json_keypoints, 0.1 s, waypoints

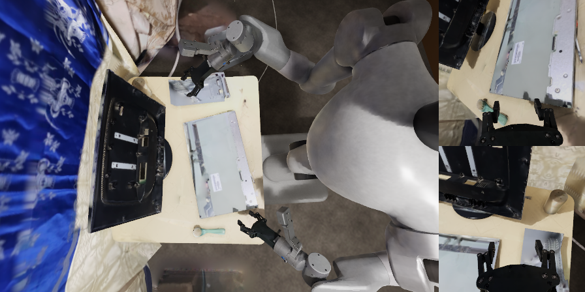R 455 -314 213, 77 25 -59, 29 -96 -3, 70. L 259 215 117, 64 -49 -59, -76 -35 -54, 62. Camera 355 61 839, -1 -20 -98, -100 7 0
{"right": {"points": [363.0, -343.7, 283.6, 442.2, -270.3, 214.5, 468.2, -356.8, 211.6]}, "left": {"points": [182.4, 273.7, 187.9, 228.3, 200.5, 95.2, 290.6, 229.0, 139.5]}}

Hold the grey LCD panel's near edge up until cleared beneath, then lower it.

{"left": {"points": [152.4, 269.0, 179.1, 194.9, 194.7, 85.6, 258.0, 216.0, 133.1]}}
